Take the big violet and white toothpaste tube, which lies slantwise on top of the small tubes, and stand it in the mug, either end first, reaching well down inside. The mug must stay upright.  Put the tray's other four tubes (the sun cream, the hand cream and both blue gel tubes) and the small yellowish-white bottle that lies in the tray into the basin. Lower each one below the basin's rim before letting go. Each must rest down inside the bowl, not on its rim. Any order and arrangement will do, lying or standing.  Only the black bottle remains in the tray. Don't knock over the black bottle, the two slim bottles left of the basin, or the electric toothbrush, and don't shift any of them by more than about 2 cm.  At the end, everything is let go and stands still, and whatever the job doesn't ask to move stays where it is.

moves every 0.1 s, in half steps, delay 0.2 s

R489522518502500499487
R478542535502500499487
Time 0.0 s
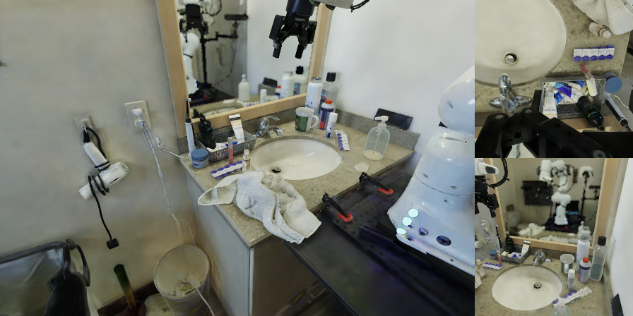C531 R534529436483598506417489446088e622451342

R467560550502500496490
R462572560
R458574565503498495500
R457568566503498495500
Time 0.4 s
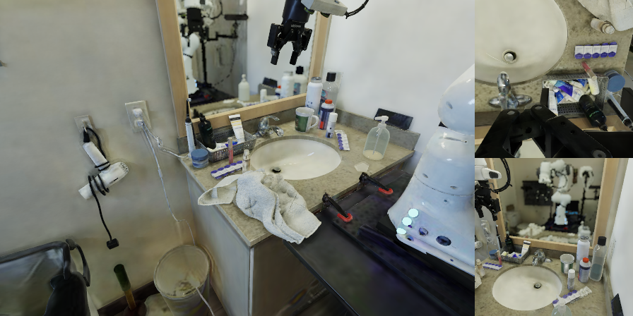C531 R531537442484598506416490446075e618450347

R455562570503498495500
R454560572503498495500
R455560570503498495500
R455562573503500495500
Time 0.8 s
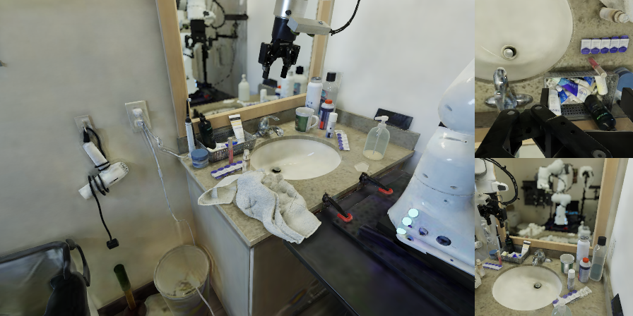C531 R525548450486599507416492446075e610450358

R455564573503500495500
R455562573503500495500
R455562573503502495500
R453562575505502496500
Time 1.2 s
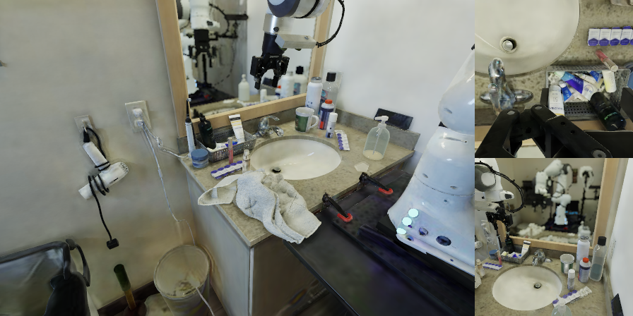C531 R520557457487599508417494444075e603451367

R455562573505502496500
R453564575505502496500
R453564575503502495500
R457560572505504496500
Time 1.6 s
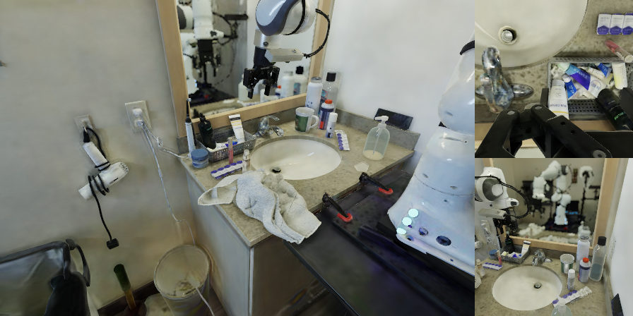C531 R515567465489599509417496444075e595455377

R464542560
R469536553
R474528546
R477522544503502497500
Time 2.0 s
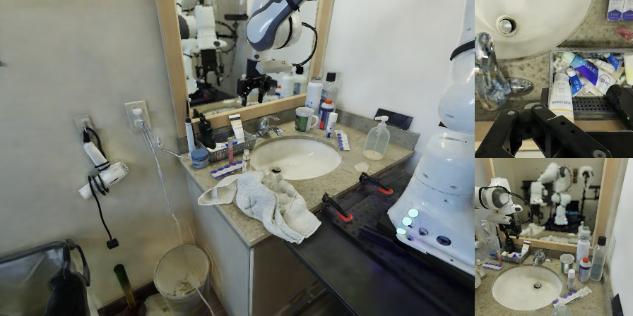C531 R510576472491599510417498444075e588460386

R480520541
R485518537
R486514533
R489512530
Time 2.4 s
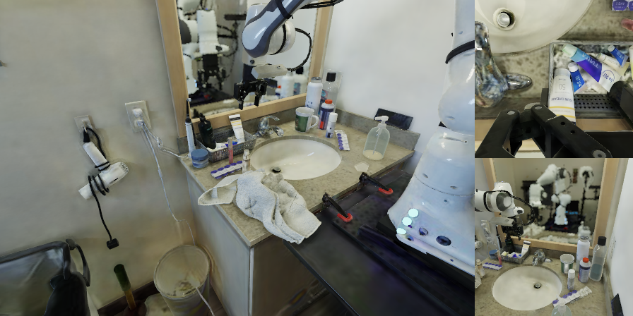C531 R507580476491599510417498444075e585463390

R489510530
R491510529
R491508529503504497500
R494506526503504497500
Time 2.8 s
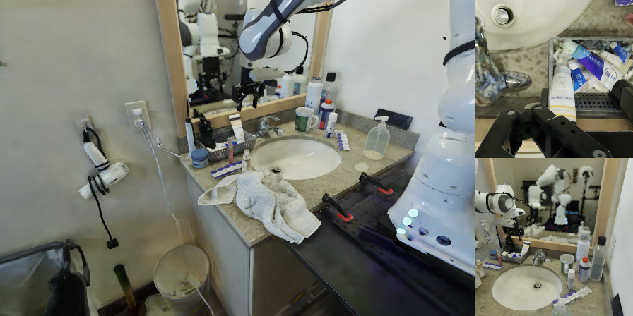C531 R506582478491599509417498444075e583466392

R496502522
R497498518
R500496516
R502494514
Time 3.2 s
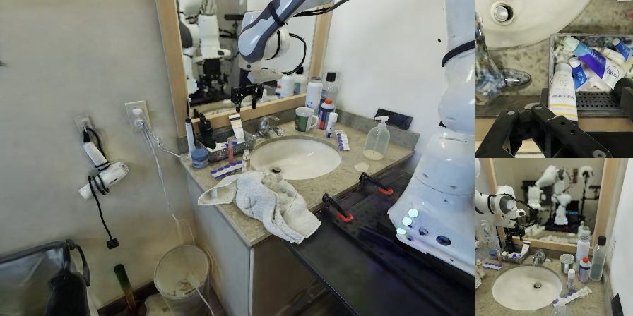C531 R505583479492599510417499444075e582467393

R502496511
R501498507
hold
hold
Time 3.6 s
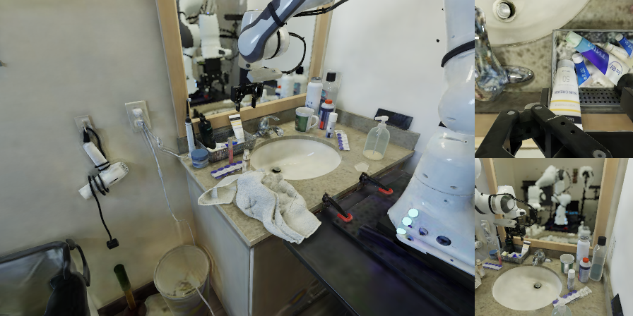C531 R505583481492599511416500445075e582467394

hold
hold
hold
hold
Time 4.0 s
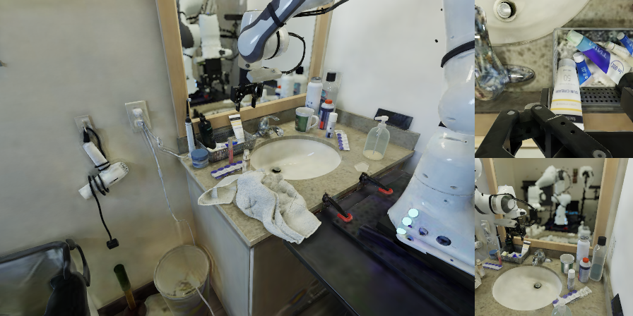C531 R505583481492599511416500445075e582467394

hold
R489522515514502507500
R481544533525506513500
R473568545533510519500
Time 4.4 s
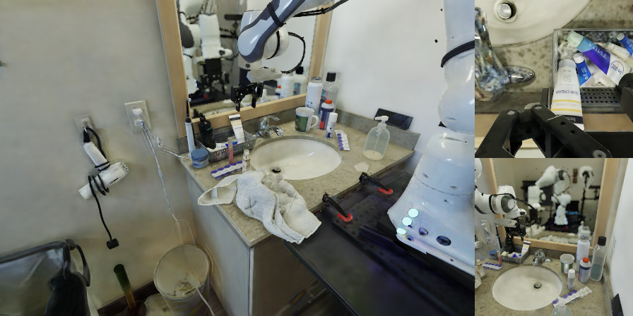C531 R504583483492599514416501446075e581468395

R472584548535510522500
R472588548537510524500
R472580548537510524500
R479556534528508518500
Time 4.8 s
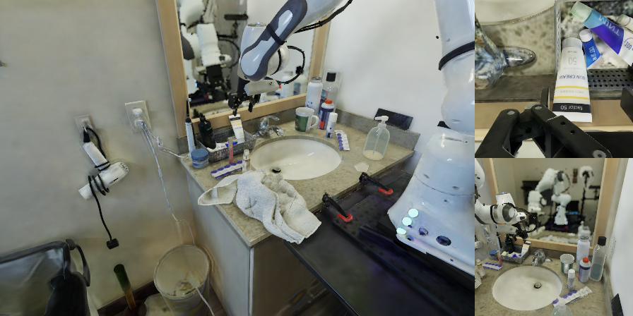C531 R500595491483593532413501450075e575473397

R483546526520506514500
R484536524513504509500
R485530526511502509500
R488524526509502508500
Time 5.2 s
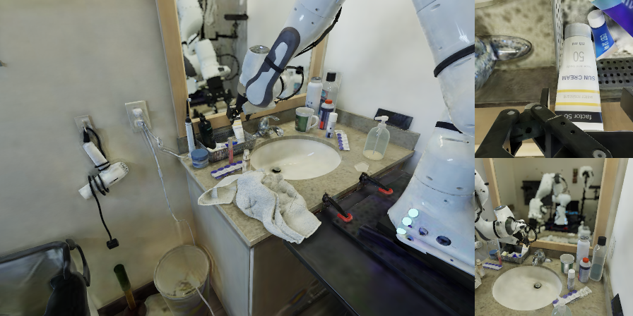C531 R498603494480589541412501453075e569479399

R490522525508502506500
R491520521504500505500
R490518519
R492516518
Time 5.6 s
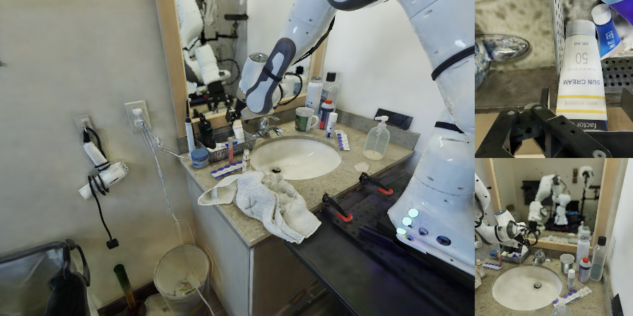C531 R497607496479588543411501454075e566483400

R493516517
R493516517
R496514517
R496510514502500506500
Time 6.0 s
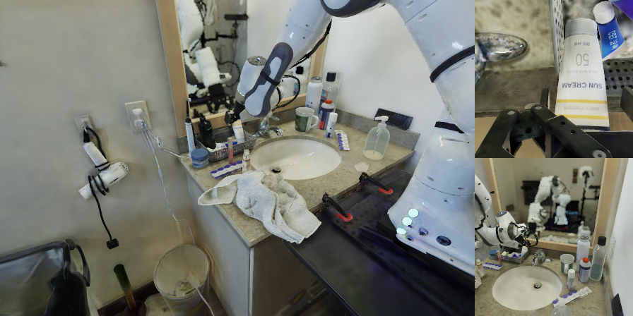C531 R495609498479588543411502454075e565485401

R499506511502500506500
R499502508502500506500
R501500507502502506500
R501498507502502506500
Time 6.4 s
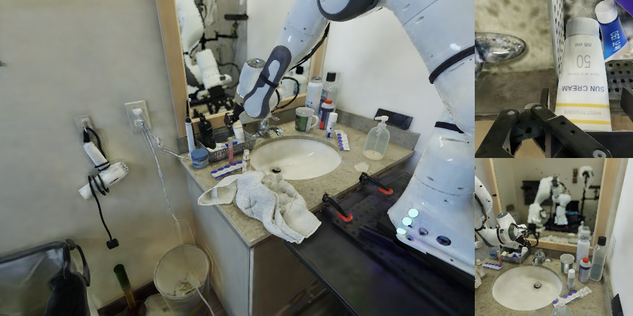C531 R495611498479588543412502453075e564487402

R501498507
R502500506
R504502505
R504502502
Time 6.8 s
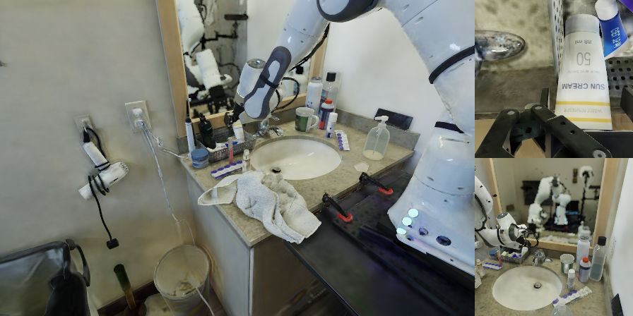C531 R495610499478587545411501454075e564487402

hold
hold
R499498496
R499498496
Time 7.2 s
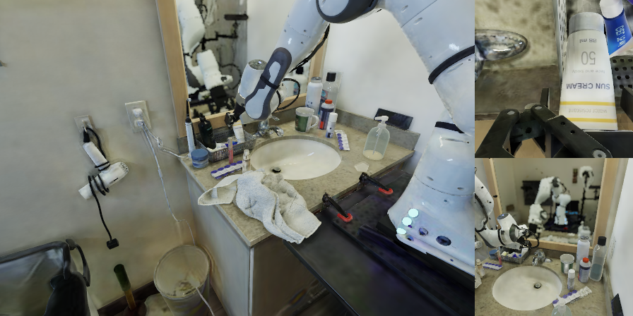C531 R495610500477586545411501454075e564487402

R499498496
R499498496
R499498496
R499498496497498500460
R499498496497498500460
R502498499499498498460
R504496502499498498460
R503496500500498497460
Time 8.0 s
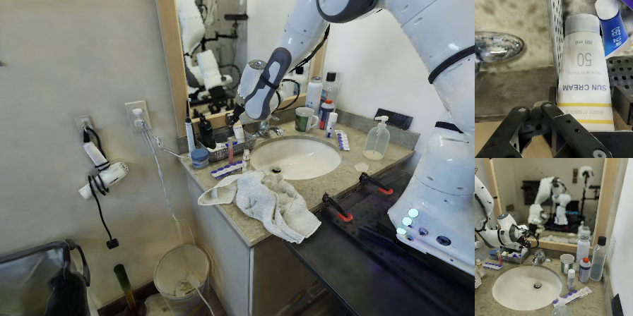C531 R495611499477587544411499454051e564487403

R503496500500498497460
R503496500500498497460
R503496500
R503496500
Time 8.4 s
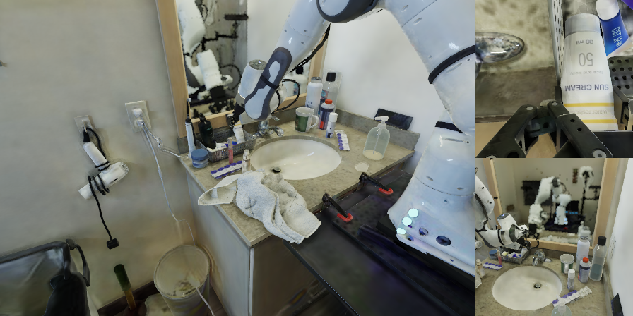C531 R495611499477587544411500454050e565487403

hold
hold
R503476495
R505454490
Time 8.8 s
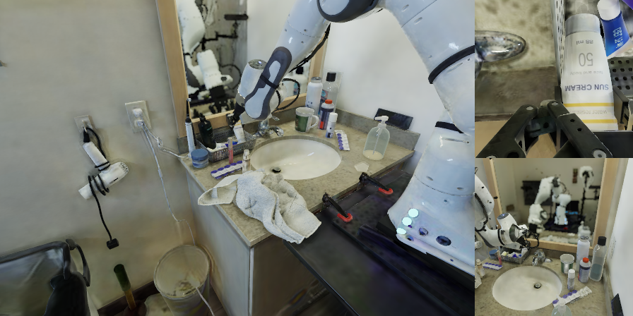C531 R495610499477587544411500454050e565486402

R509426487
R516404481
R523390475
R531384468
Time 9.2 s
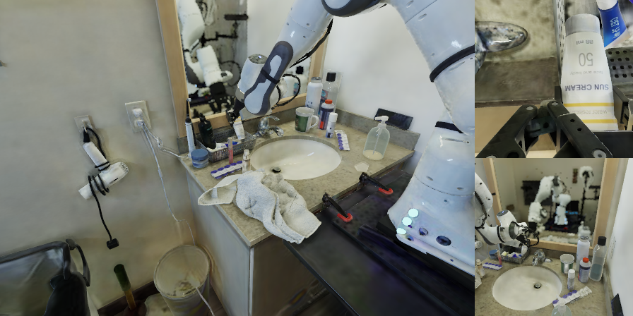C531 R495600500477586545411501454050e568481400

R526418469
R520456472
R513488478
R505508485
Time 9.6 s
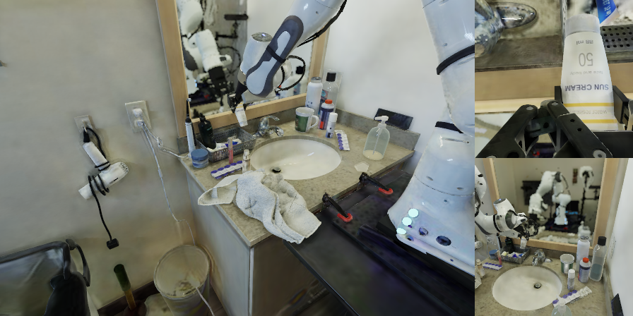C531 R498587498477587545411501454050e573473395

R502514490
R500510494
R497506497
hold
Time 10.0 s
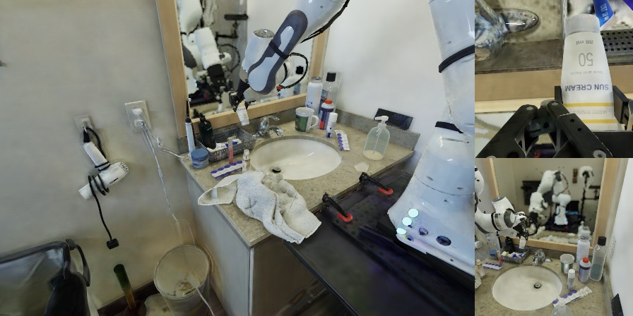C531 R499588496478587544411501454050e574472394

R497500503
R497500503
R497500503
R497500503
hold
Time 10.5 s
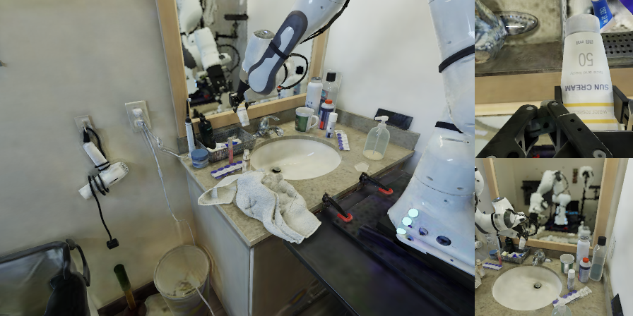C531 R499588496478587544411501453050e574472394

hold
hold
hold
hold
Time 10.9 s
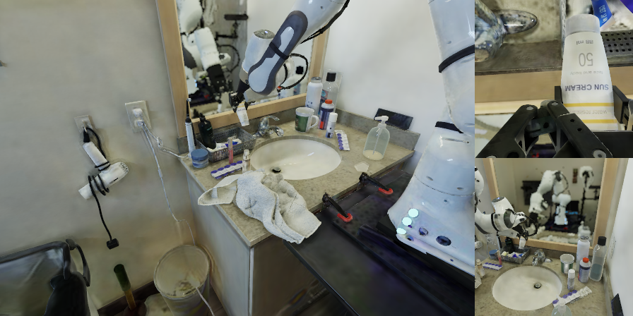C531 R499588496477587544412500453050e574472394

R520508480498494494490
R541514459495488488490
R557516440496482483490
R569516430493478480490
R576514426493476477490
R579514426493476477490
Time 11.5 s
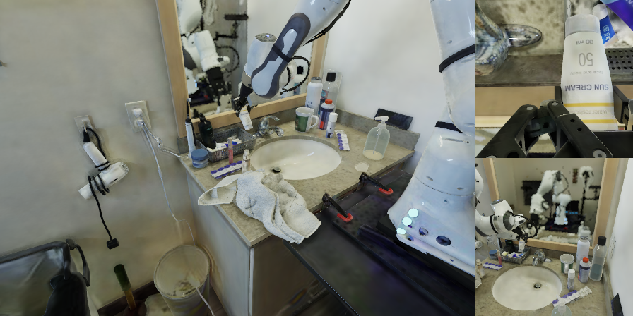C531 R504593490480589541414505449050e575470393

R580520428492474475490
R582528429491474474490
R581532435491474474490
R578538438491474474490
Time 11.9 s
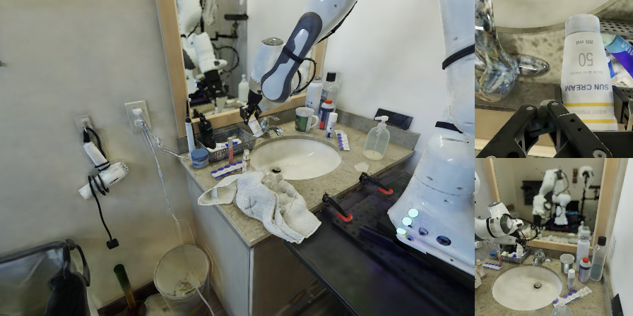C531 R513598481485592536422512439050e578468391

R577540442491472471490
R575540446491474471490
R573544450491474471490
R571546454492472472490
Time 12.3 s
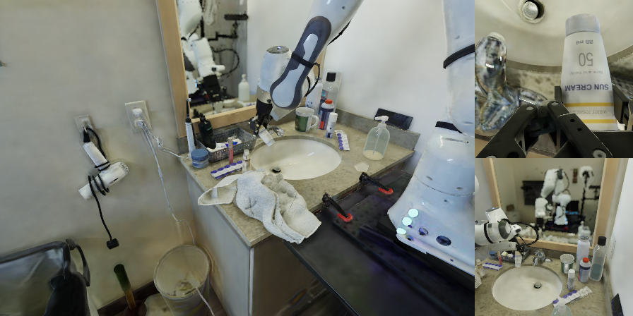C531 R524608471494595530433518428050e579467391

R567546461492474472490
R562556465492474472490
R558566469492472470490
R549564474494474471490
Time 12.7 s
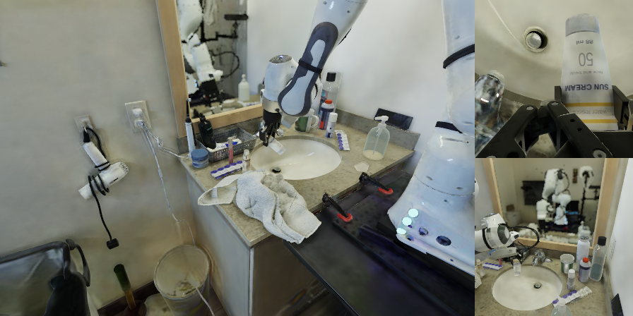C531 R533616464501597525445522420050e578468392

R543572479492472470490
R541576483492472470490
R533568492494474471490
R528574499495474470490
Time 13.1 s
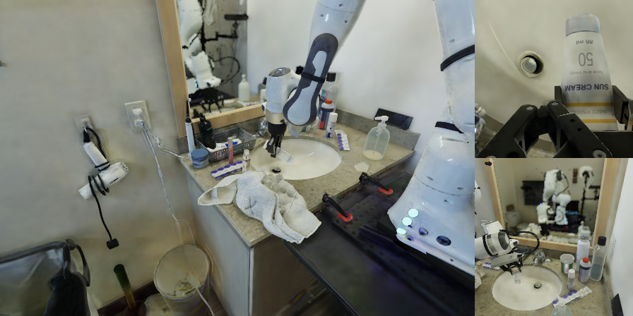C531 R539627458510597521458524412050e574472394

R525580505495472470490
R521572509496474471490
R518576511496476474490
R514574517497480479490
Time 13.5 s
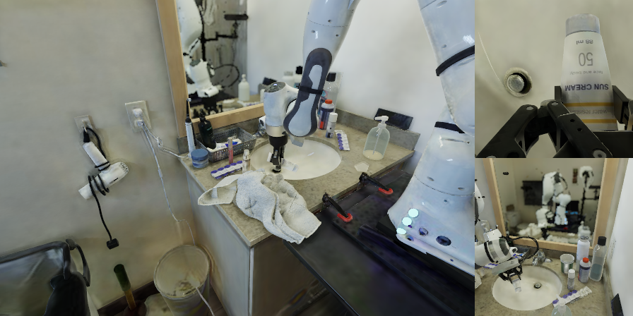C531 R542637455518596519470524408050e569478397

R513568518500484482490
R510554521500486484490
R507546520502490487490
R503536521502492490490
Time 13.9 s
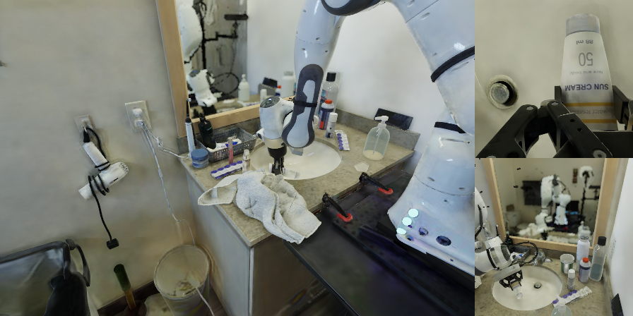C531 R544647454523596518478524405050e564485400

R503530521503494492490
R500526521503496495490
R501522520505496496490
R500522518505496496490
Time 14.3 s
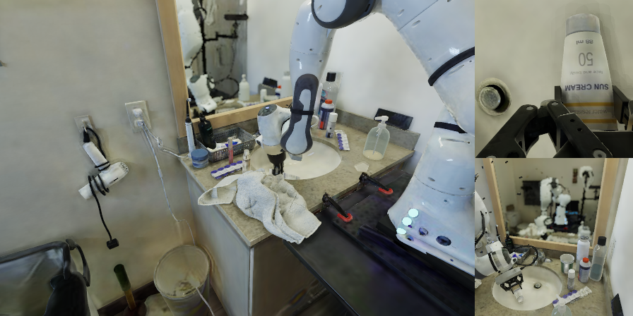C531 R544652454525595518480524405050e561490401

R500520518505496496490
R499522517
R497516518
R497510518
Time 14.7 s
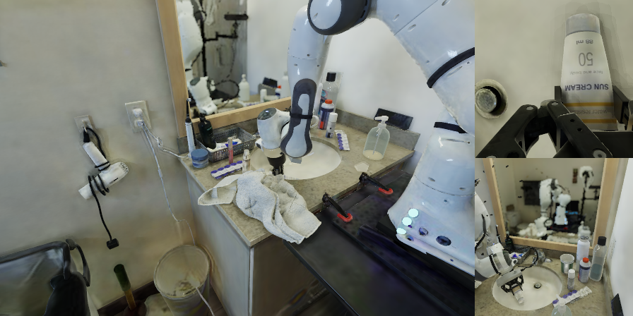C531 R545655454525595519481524405050e559493402

R499506517
R500506516
R500506516
R500504513
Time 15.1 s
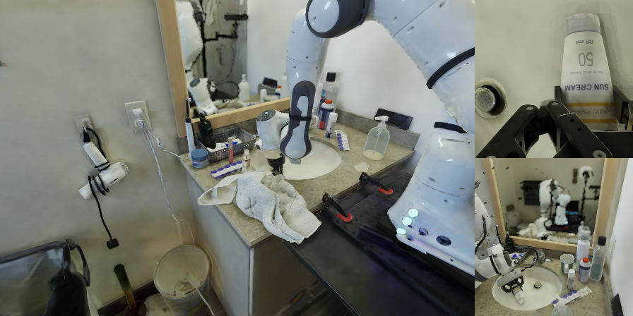C531 R544656455526595519482524405050e559494402

R499504508
hold
hold
hold
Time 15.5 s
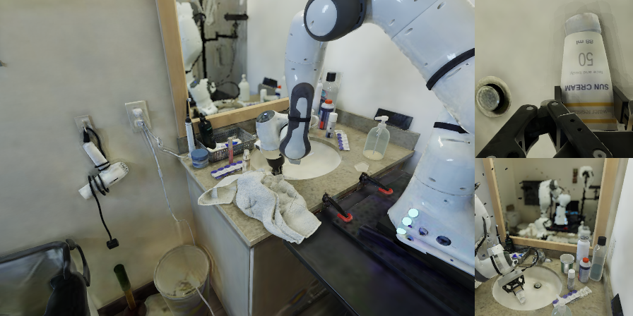C531 R544657457526594521483526405050e558495402

hold
hold
R502500499498502501514
R500500497498502501514
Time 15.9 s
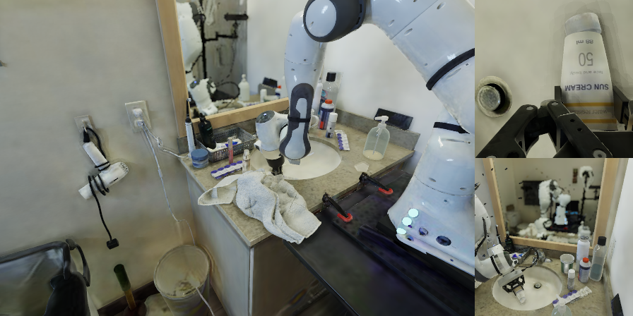C531 R544657457526594521483526405050e557495401

R500500497498502501514
R500498497498500501507
hold
hold
